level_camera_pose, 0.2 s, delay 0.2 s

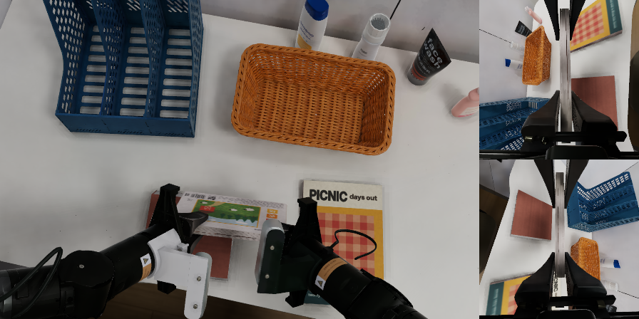R 50 753 125, -51 67 54, 8 -59 80, 14. L -63 755 139, 53 70 47, -8 60 -80, 15. Camera 937, 0 95 31, 100 0 0
R513688281449567554508441580014 L484689285553570547492560420015

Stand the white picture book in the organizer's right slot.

R512688281449567554507441580037 L484689285553571547492559420000
